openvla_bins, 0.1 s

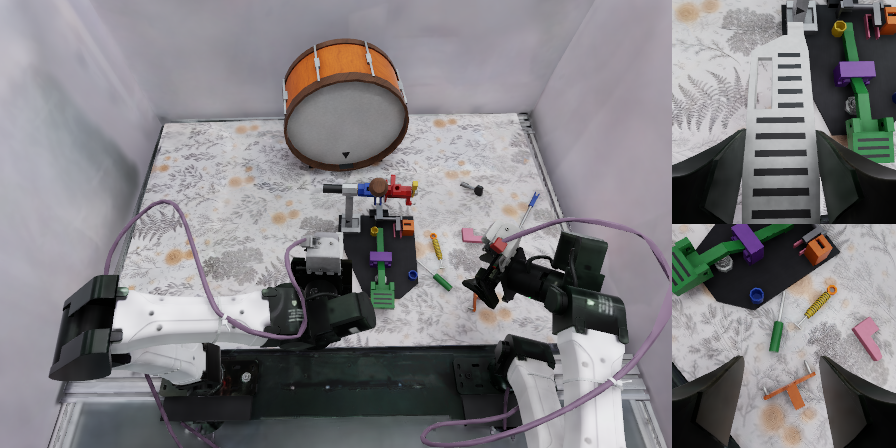R 278 90 746, -60 -24 76, 63 -73 27, 60. L -18 106 757, 9 -50 86, 100 3 -9, 54. Camera 853, -2 -51 -86

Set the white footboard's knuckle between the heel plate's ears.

128 128 128 128 128 128 174 136 125 133 129 129 128 39
